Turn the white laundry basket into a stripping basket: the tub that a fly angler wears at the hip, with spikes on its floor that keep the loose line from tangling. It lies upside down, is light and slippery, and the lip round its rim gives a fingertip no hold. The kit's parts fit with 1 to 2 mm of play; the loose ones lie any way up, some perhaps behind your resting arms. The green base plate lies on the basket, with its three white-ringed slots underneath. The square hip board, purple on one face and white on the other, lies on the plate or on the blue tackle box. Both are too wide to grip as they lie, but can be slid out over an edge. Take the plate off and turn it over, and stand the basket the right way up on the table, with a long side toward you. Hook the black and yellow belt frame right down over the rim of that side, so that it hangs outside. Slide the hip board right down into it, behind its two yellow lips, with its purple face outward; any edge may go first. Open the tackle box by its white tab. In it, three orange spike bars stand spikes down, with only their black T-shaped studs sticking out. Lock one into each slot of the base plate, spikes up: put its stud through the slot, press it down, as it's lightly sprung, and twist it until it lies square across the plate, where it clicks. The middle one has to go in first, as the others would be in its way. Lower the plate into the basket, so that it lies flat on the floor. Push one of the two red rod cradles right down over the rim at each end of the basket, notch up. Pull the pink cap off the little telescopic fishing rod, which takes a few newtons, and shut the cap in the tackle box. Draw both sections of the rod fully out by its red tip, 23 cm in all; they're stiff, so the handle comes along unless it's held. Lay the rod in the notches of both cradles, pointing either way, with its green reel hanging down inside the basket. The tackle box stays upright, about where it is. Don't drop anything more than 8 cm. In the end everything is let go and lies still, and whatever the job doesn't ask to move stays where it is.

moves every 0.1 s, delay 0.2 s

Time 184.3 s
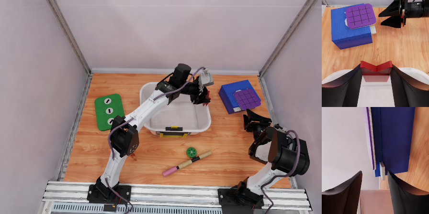C559 R616723371513518597497598482042 L558685373595531503502504400043

L505509503495495504490
L503512503495495504490
L501510504495495504490
L498511504496495504490
L497510504496495503490
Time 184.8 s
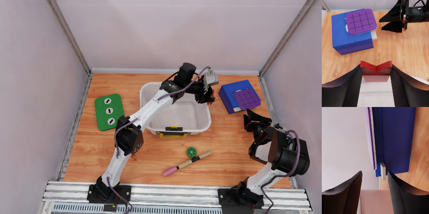C559 R616722371513517598498598483042 L562685373595531503501505400043

L495510503496495503490
L495512502496495503490
L495512502496495503490
L496507503497495502490
L496501504498495501490
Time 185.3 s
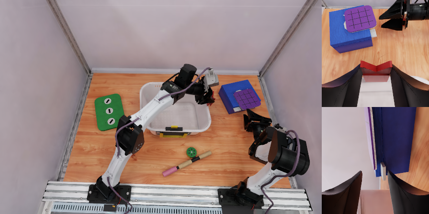C559 R616722371513517598498598483042 L562688374594533502501503400043

L496499504499495501490
L496499503499495501490
L496500503498495501490
L496500503498495501490
L496498503498495501490
